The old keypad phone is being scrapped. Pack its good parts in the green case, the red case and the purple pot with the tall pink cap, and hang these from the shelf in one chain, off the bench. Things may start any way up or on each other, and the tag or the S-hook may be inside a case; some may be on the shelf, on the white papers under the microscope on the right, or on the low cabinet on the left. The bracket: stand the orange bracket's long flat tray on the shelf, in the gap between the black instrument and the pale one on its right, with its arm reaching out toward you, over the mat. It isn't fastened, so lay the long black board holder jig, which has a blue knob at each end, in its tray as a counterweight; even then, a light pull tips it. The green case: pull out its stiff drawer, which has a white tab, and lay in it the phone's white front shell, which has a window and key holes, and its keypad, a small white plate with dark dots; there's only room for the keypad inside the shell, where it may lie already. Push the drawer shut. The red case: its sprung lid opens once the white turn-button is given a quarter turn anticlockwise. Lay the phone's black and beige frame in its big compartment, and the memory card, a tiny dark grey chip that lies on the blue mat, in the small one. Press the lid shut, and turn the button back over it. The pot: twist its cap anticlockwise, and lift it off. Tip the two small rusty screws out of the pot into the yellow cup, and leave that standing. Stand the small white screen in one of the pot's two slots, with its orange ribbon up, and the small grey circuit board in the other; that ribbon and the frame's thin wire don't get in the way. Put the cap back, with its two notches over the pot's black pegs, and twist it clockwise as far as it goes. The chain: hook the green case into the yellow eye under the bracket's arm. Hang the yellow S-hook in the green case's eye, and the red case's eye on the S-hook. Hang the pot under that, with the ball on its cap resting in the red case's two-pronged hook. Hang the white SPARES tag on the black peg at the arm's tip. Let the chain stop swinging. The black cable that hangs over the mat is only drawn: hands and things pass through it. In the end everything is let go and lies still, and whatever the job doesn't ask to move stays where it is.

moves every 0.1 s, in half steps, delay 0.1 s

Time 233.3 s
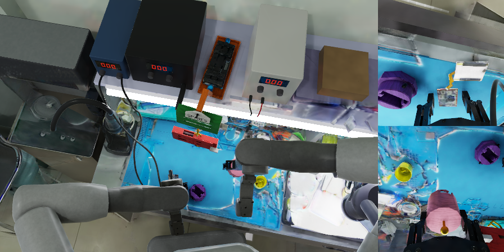C568 R538736310501599515400500502055e605632283 L489773302497597526401500488044e419675271

L500502500500500500485
L500502500500500500492
L498502500500500500492
L498502498498500500492
hold
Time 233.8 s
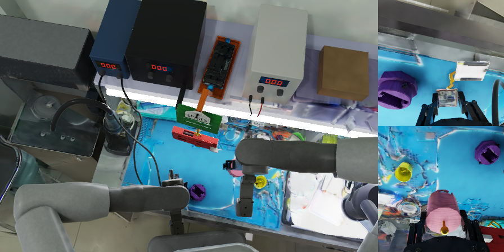C568 R538736310501599515400500502055e605632283 L489773302497596526401500488033e420675271

hold
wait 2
L498482500
L500462500
L510456503502488482490
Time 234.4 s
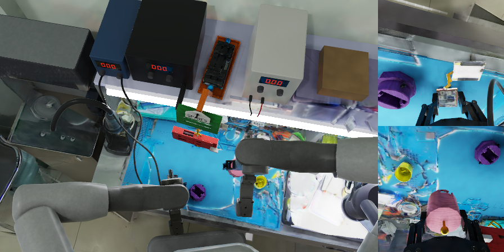C568 R538736310501599515400500502055e605632283 L488772302496597524401499488033e418674271

L516464503501474464490e449482467
L514474499496468454490e437494450
L516474501493468450490
L518478496487466447490
